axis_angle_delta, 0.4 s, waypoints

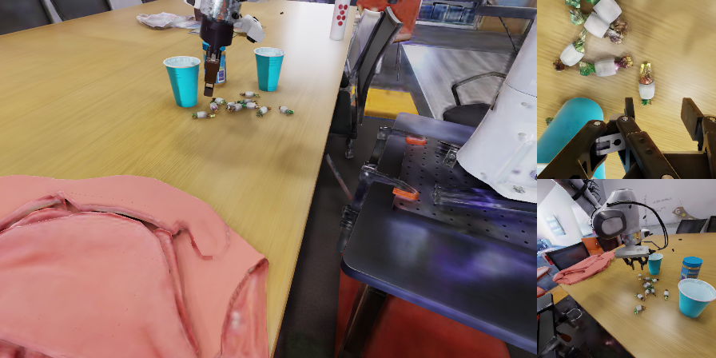R 638 -51 82, 17 9 -98, -52 85 -2, 48. Camera 189 584 378, 31 -74 -60, -90 -43 5

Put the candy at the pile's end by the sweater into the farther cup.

position: 2.1 0.9 -6.2; rotation: 0.90 -0.33 -0.29 1.4; gripper: 4.7
